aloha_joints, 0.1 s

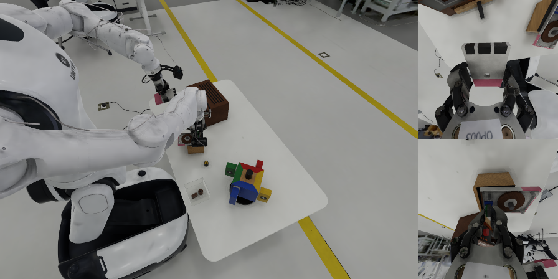R joints -26 -94 -2 -42 154 17 -61, 473 50 107, 7 12 -99, -94 35 -3, 11. L joints 31 -26 -9 -110 9 35 -62, 390 275 201, 20 -3 -98, -15 -99 0, 73. Camera 281 -559 865, 24 57 -78, 92 -39 0
[0.539, -0.454, -0.163, -1.916, 0.152, 0.613, -1.088, 0.61, -0.458, -1.649, -0.041, -0.740, 2.689, 0.289, -1.071, 0.09]

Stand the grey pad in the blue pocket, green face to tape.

[0.539, -0.454, -0.163, -1.916, 0.152, 0.613, -1.088, 0.55, -0.467, -1.655, -0.048, -0.724, 2.682, 0.296, -1.058, 0.04]
